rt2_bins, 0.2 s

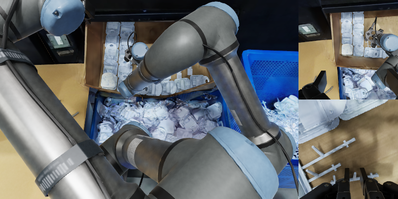R 670 113 -35, 49 0 -87, 79 -44 44, 17. L 374 281 485, 52 3 -86, 1 -100 -3, 88. Camera -146 22 856, 55 5 -83, 5 -100 -3

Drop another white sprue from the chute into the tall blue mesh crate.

0 128 129 127 127 128 128 255 128 128 128 128 128 128 0
